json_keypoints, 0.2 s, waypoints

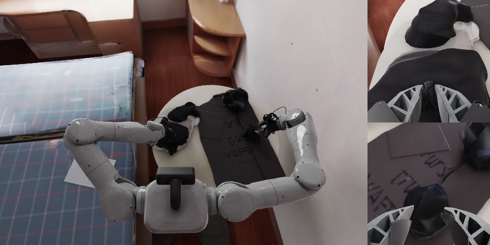R 423 -456 141, 25 44 -86, 87 -49 0, 43. L 428 80 104, 46 -19 -87, -37 -93 1, 15. Camera -84 -33 1200, 46 1 -89, 1 -100 -1
{"right": {"points": [393.0, -508.7, 244.5, 395.6, -441.0, 140.6, 450.2, -471.8, 140.8]}, "left": {"points": [372.5, 102.7, 208.0, 421.8, 63.8, 104.2, 434.6, 96.3, 104.1]}}

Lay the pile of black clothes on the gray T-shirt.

{"right": {"points": [393.1, -509.5, 244.6, 395.3, -441.9, 140.5, 450.2, -472.8, 140.8]}, "left": {"points": [370.8, 102.3, 242.2, 422.5, 70.8, 138.1, 429.9, 89.3, 138.1]}}
